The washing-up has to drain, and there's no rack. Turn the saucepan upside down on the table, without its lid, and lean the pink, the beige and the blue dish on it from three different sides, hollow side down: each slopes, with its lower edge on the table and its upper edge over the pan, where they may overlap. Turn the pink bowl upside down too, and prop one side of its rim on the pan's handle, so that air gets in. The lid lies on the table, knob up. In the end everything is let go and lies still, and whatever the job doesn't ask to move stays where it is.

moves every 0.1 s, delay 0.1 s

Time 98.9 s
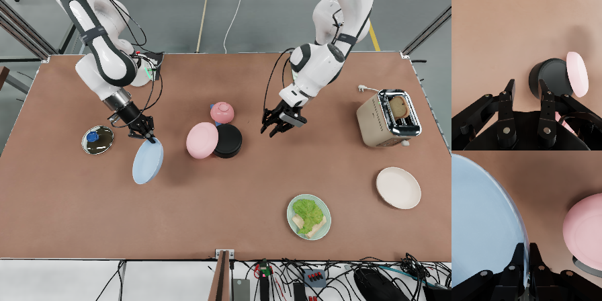C571 R423683323547574451539532586008e364569437 L542679329459585467409465523040e615568439

R539483509505498489493 L546501512496500493500
R542482509506497489493 L546502511495500492500
R547481510507496487493 L550503510494500491500
R540483506506498490493 L543502511496500493500
R540483506507497490493 L544503511496500493500
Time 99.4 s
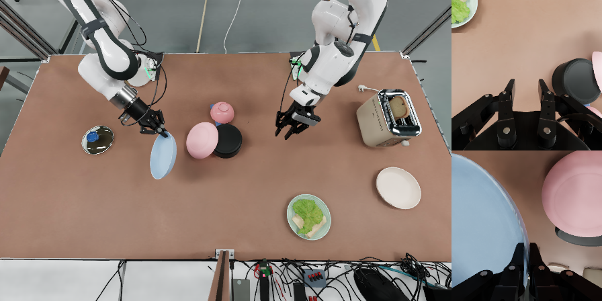C571 R437679328560569460537520591008e362568438 L558681327469587461406477524040e620567442

R543483507509497491493 L545503510496500492500
R548482510510496490493 L549504509495500491500
R540484507508497492493 L541503510496500492500
R541485507509496493493 L543503510497500492500
R542486508511496493493 L545504510497500491500
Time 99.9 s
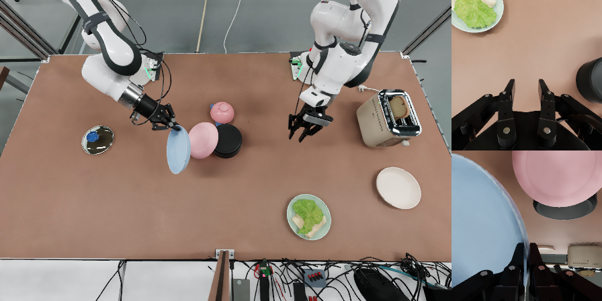C571 R451673334571565472531507595008e362568438 L572683325479588456404489524040e622567444

R547486509513495493493 L550504508497500490500
R538491504510497495493 L541503509497500493500
R538493503511497497493 L542503509498500492500
R540496503513496498493 L543504508498501491500
R545495505515495498493 L548505507498501490500
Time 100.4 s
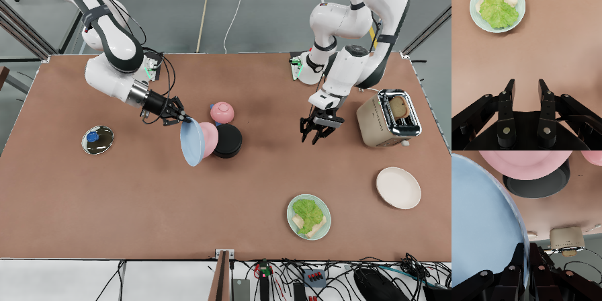C571 R463666340579560486523492597008e363569438 L587685323489588454403500524040e623567444

R537498500512497499493 L539504508498500492500
R537500499513497500493 L540506507498500492500
R538500501514496500493 L540507506499501491500
R542498503516495500493 L545509504499501490500
R535501499512497501493 L537508504500501492500
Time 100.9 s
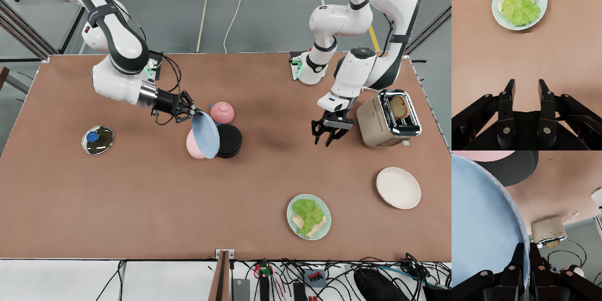C571 R475662346583556503514475596008e369569436 L602687321499588452404512525040e623567444

R534503497513497502493 L537511502500501492500
R535503499515497502493 L538513500501502492500
R539502501517496502493 L543514497501502491500
R532504497513498503493e532512481 L534512496501501493500
R532506496514498503493e532514479 L535511492501502493500
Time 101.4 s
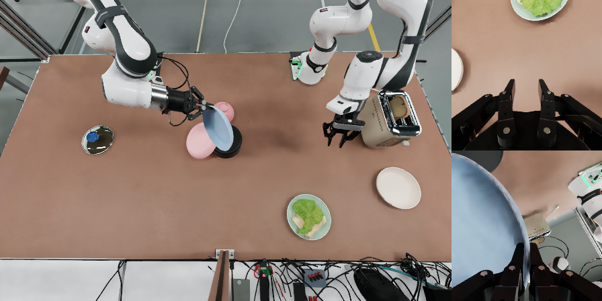C571 R485658350583552517507459591008e377571433 L618690321508587452406523526040e624567442

R533507498516498503493 L536512490502502492500
R536505500519497502493 L541513489502503490500
R530508497515498503493 L534512491502502492500
R533510497515498503493 L536513491503502492500
R535511498517498503493 L539514490503502491500
